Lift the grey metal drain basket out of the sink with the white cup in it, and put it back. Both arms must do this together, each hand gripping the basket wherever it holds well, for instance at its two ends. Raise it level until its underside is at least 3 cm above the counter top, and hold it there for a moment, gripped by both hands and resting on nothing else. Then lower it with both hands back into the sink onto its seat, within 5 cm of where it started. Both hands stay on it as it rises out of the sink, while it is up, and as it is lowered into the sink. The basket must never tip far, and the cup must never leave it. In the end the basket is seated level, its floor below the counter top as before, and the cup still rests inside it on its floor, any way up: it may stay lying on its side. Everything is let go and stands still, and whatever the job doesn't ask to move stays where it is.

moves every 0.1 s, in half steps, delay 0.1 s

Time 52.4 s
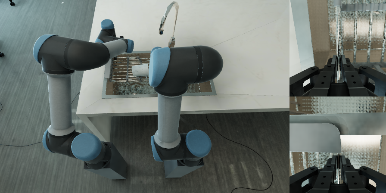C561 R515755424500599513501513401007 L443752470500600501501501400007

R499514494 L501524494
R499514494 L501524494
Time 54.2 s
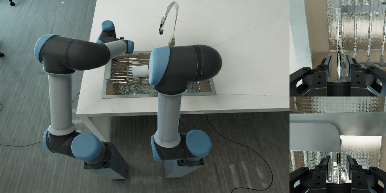C561 R515757424500599513502513401026 L443754470500600500500500400024

R499506494 L499512496
R501506494 L497512496
R501506494 L497510496
R501506494 L497510496
R501506494 L497510496
R501504494 L497510496
R499482496 L497488496
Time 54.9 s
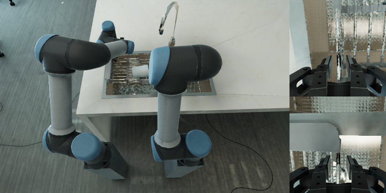C561 R515757424499599512502512401026 L443755470500600500500500400024

R499460496 L497464496
R500412498 L498416498
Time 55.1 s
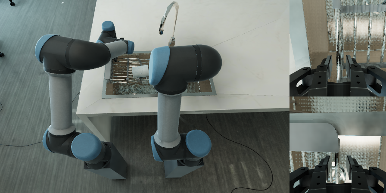C561 R515757423500599512502512401026 L443755469500600500500500400024

R500372502 L498372500
R499340504 L498338502
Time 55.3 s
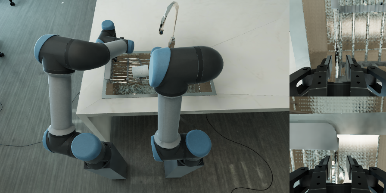C561 R515752423500599511502511401026 L443750469499600499500499400024

R499322504 L498318502
R499358504502500500540 L498354502502500500540
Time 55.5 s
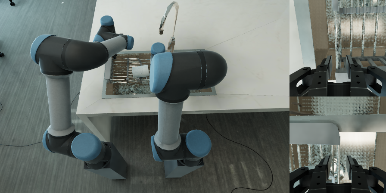C561 R515742423500599511502511401026 L443741469499600499500499400024

R500376502502500500540 L498370502502500500540
R500392502502500500540 L498388502502500500540
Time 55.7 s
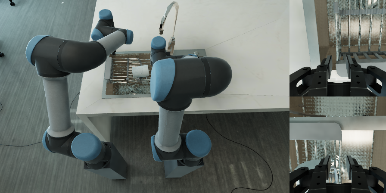C561 R515734423500599511502511401026 L443733469499600499500499400024

R498420502502500500540 L498416502502500500540
R499444504502500500540 L498438502502500500540
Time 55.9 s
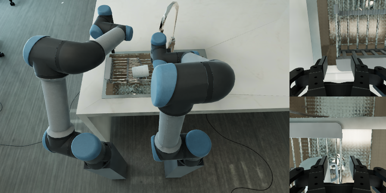C561 R515729423500599511502511401051 L443727469499600499500499400053

R499464504502500500534 L498458502502500500532
R499478504502500500520 L498472502502500500521
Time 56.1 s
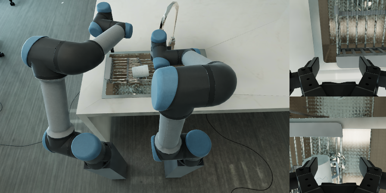C561 R515726423500599511502511401066 L443724469499600499500499400064

R499484504502500500519 L498480502502500500521
R499488504502500500513 L498490502502500500508
